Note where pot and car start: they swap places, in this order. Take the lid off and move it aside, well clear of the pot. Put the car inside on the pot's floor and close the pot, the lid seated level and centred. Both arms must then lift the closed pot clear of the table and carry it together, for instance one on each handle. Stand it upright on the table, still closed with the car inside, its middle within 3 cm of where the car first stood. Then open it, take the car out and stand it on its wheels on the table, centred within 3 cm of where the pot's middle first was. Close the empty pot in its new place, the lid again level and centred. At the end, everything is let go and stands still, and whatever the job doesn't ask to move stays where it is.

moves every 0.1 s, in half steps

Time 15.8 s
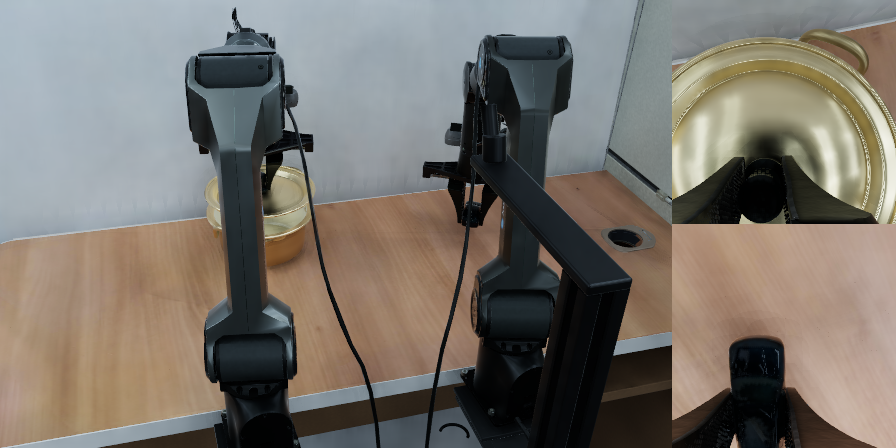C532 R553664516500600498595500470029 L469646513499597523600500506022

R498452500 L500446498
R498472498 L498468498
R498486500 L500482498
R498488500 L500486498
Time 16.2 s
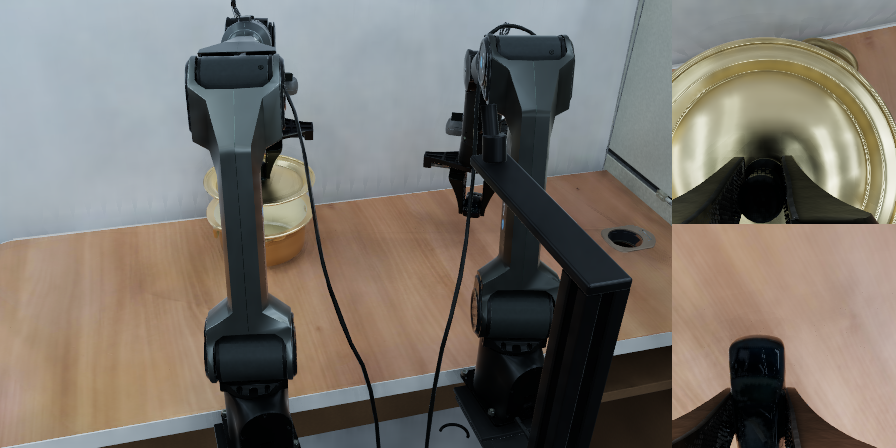C532 R553661516500600498595499470029 L469643513499597523600500507022

R498488502 L500486500
R498488502 L500486500
R498488502 L500486500
R498488502 L500486500
R498488502 L500486500
R500490502 L500486500
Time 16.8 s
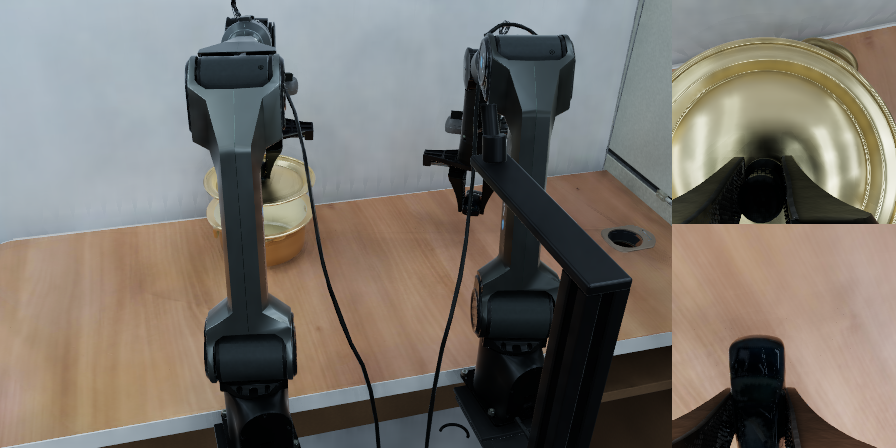C532 R553660516500600498596500470029 L469643513499597523600500506022

R500494500 L498486500
L500488500
L500492500
L500494500
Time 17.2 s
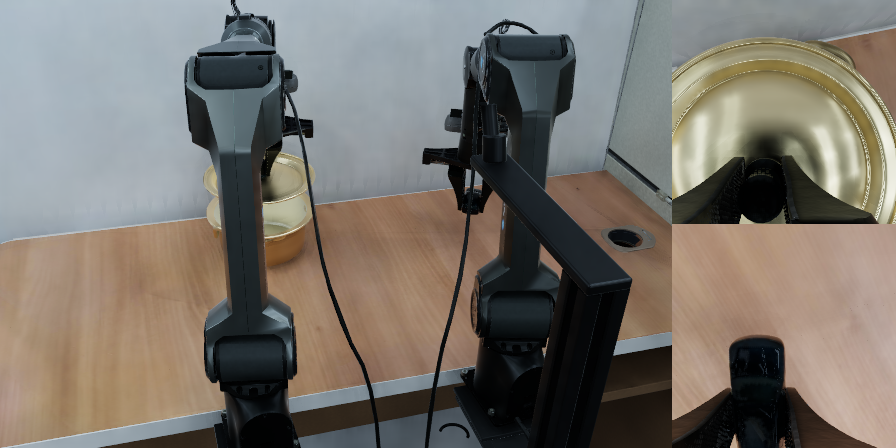C532 R552659516500600499596500471029 L469642513499597524600500506022

L500494500
L500494500
L500494500
L498494500
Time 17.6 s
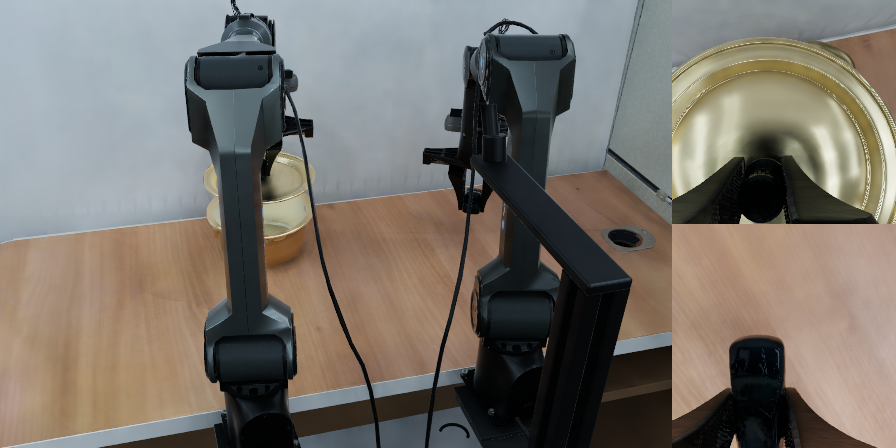C532 R553659516500600499596499471029 L469641513499597524600500506022

L498496500
hold
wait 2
R478492499502494502490 L482500481502494500490
R458482496503488503490 L463500463502488500490
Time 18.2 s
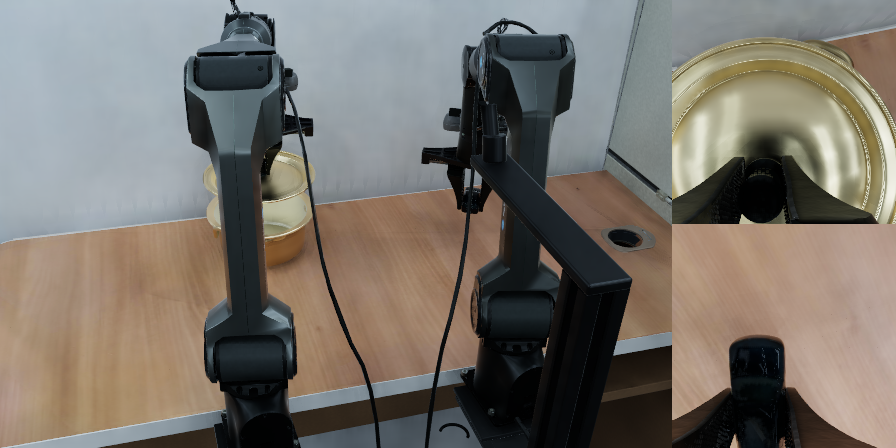C532 R552659516501600499596499472029 L469641512499597524600500506022

R437472496505482503490 L446502449500482500490
R428468494507480504490 L435504444500478500490
R422466492507480506490 L433504442502476500490
R422466492507482506490 L436504440502476500490
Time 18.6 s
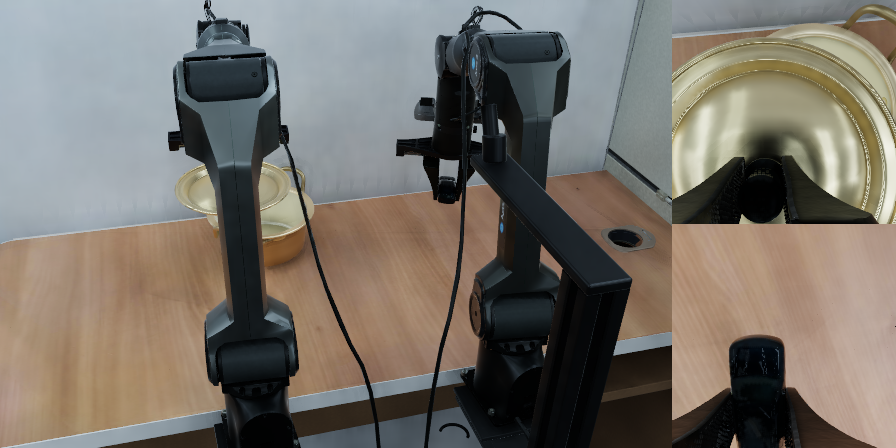C532 R542654516500600504599500483029 L460640503496597524599500517022

R419468494505482505490 L436504440502476500490
R419466496507482506490 L433504442502476500490
R418468498508482508490 L433506442502476500490
R418470498512482509490 L436506440502478500490
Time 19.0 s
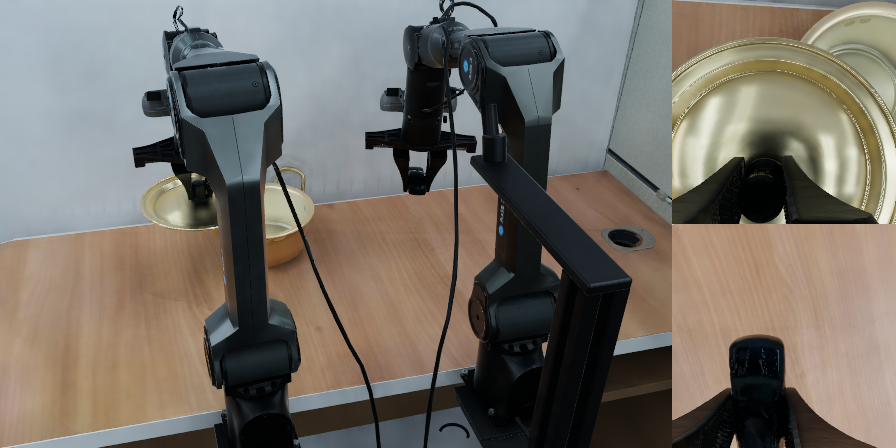C532 R528648514498600507600503496029 L448640491492597523595500532022

R416474497508482508490 L436506440502480500490
R414478499507482506490 L436504440502480500490
R412482498505482505490 L438504441502480500490
R413490496505482505490 L440506441502480498490
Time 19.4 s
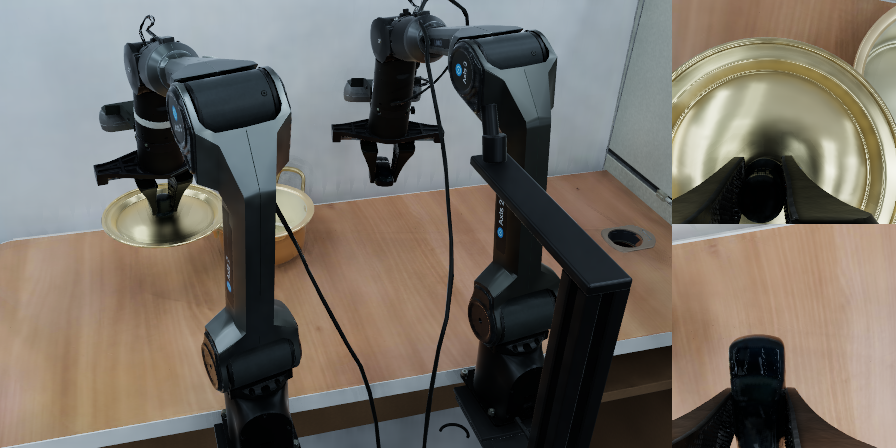C532 R515644514494599512600505508029 L437639480489597522590500544022

R413500496505482505490 L440506441502480498490
R413506496503482505490 L440506441500480498490
R413508496503482505490 L446506449500482498490
R412508500505482505490 L453506454500484498490
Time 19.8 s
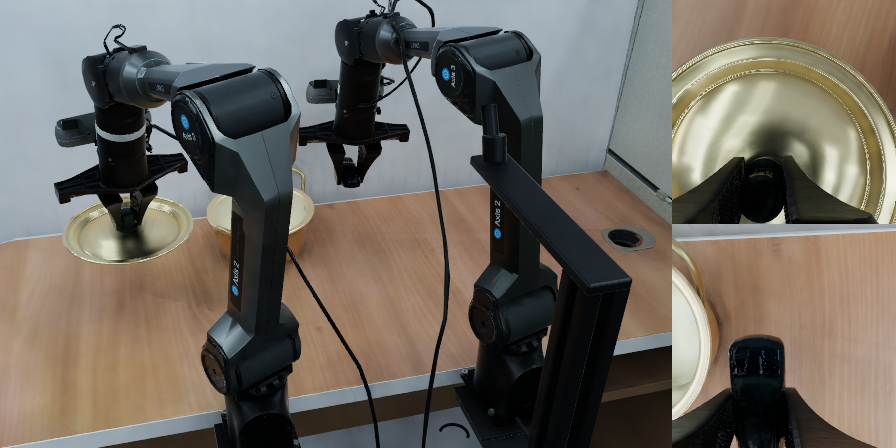C532 R502644511492599513598505519029 L427639471486597521584500554022

R410508500507482506490 L474508471500490498490
R409508504509482506490 L491508486
R408508506509482506490 L501508496
R412506507509482506490 L502506498
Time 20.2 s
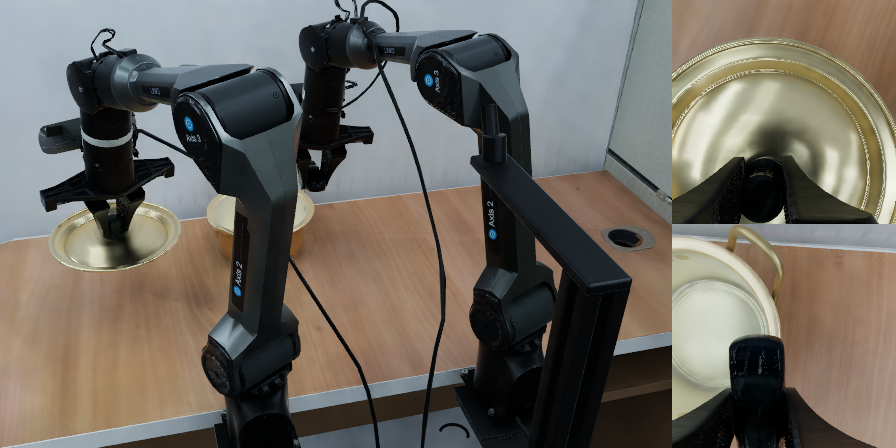C532 R488644510489598514595507530029 L425639468485597521582500557022

R437506508507488506490 L502506500
R447506508505492503490 L502506500
R451506509505494503490 L502506500
R453506510503496503490 L502506500
